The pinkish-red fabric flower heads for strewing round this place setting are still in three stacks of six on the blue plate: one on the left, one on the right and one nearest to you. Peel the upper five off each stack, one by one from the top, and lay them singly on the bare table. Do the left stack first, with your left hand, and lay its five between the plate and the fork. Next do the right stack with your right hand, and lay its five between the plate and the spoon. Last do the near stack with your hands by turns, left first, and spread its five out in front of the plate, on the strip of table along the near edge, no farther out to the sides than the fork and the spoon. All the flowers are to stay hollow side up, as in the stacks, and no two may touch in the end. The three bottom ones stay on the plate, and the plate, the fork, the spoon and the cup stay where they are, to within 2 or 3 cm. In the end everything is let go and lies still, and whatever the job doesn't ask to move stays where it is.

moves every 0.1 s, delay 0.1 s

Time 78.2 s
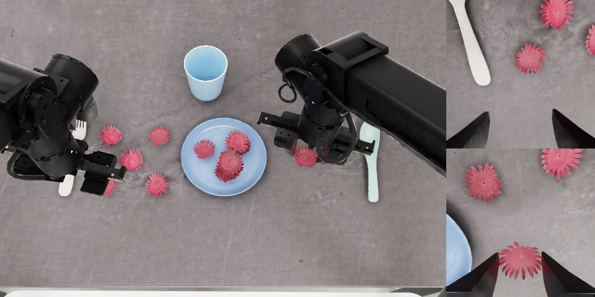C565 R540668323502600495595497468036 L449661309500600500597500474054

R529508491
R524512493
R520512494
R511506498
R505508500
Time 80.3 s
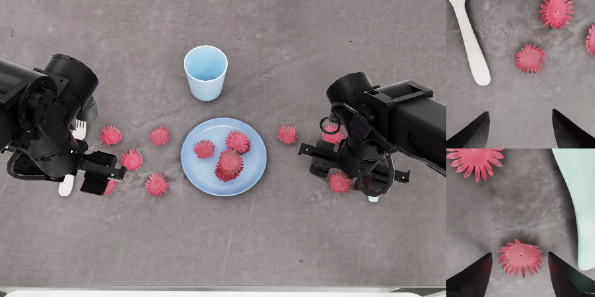C565 R555680318501600497595498469049 L449661309500600500597500474054

R486467506
R472465509
R464478510499501500505
R466492509498502500505
R467498509498502500500
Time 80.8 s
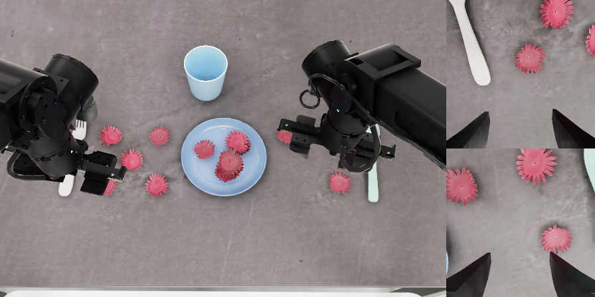C565 R544668323501600498596499471052 L449661309500600500597500474054

R479498506
R478497507
R472497510
R464498512
R479499506
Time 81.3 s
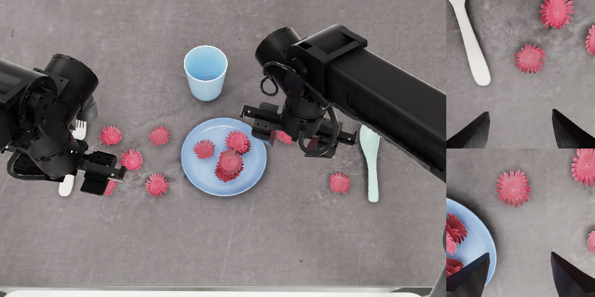C565 R528667328501600498596499471053 L449661309500600500597500474054

R481500505498502499505
R477499508498502499505
R474500508
R485500503
R489501503
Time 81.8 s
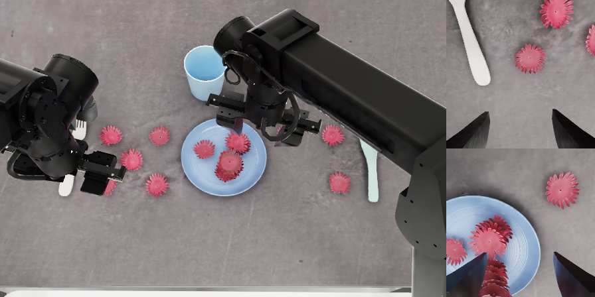C565 R518667332501600497595498470058 L449661309500600500597500474054

R488502504
R488502503
R491502502
R493502501
R495502500
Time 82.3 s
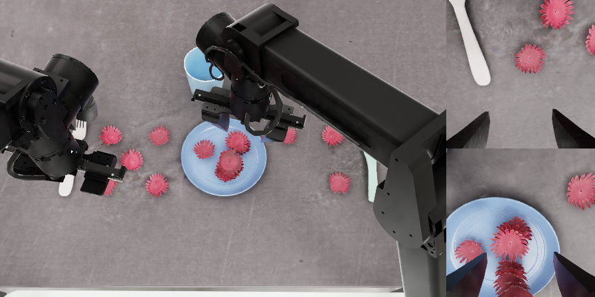C565 R513667334501600497595498470058 L449661309500600500597500474054

R496503500
R496505501
R495506501
R496505501
R497502501
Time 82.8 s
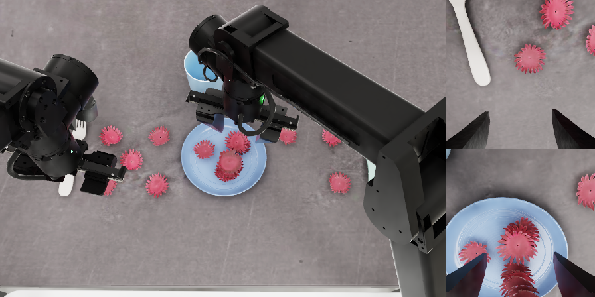C565 R511669334502600496595497470058 L449661309500600500597500474054

hold
hold
hold
hold
hold
